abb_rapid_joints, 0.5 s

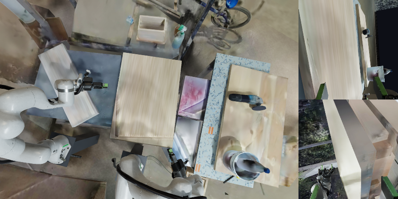R joints -82 44 -10 -129 54 88 -82, 186 -565 18, 79 59 -14, -17 -1 -99, 87. L joints 6 22 -15 -131 -103 122 69, 540 28 141, 28 -91 -30, 4 -31 95, 72. Camera 368 -353 1287, 13 3 -99, 25 -97 0
T_ROB_R: MoveAbsJ [-82.1,43.6,-10.0,-129.3,54.4,88.3,-81.6], vmax, fine, tool0;
T_ROB_R: g_MoveTo 86.9;
T_ROB_L: MoveAbsJ [5.8,22.5,-15.5,-131.4,-103.3,122.5,68.7], vmax, fine, tool0;
T_ROB_L: g_MoveTo 71.9;

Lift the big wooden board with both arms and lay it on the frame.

T_ROB_R: MoveAbsJ [-79.2,42.2,-7.3,-134.0,58.7,92.1,-82.5], vmax, fine, tool0;
T_ROB_R: g_MoveTo 24.0;
T_ROB_L: MoveAbsJ [5.7,22.5,-15.5,-131.4,-103.3,122.5,68.8], vmax, fine, tool0;
T_ROB_L: g_MoveTo 72.1;
